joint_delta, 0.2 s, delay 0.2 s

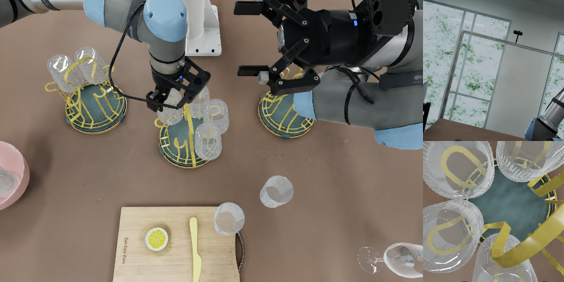R joints 32 -42 97 -110 113 12, 410 -65 160, -7 -6 -100, 80 -60 -2, 80. L joints -60 -143 -68 -213 -127 -63, 565 53 542, -1 -100 0, -97 1 25, 88. Camera 834 -16 815, -40 9 -91, 7 100 7

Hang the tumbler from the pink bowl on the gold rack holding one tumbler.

R508509522467505492499
